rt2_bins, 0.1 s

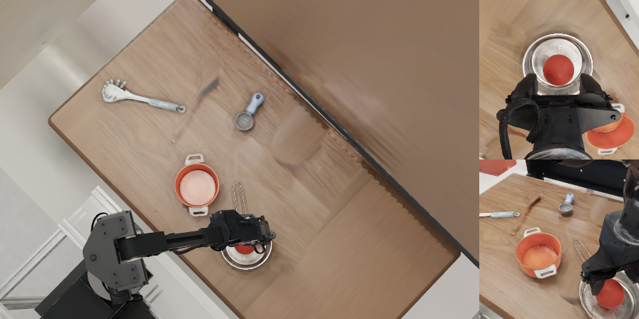R 197 -122 60, -2 3 -100, -71 71 3, 53. Camera 119 -182 1372, 13 13 -98, 68 -73 0

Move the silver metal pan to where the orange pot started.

0 131 131 131 128 127 129 83
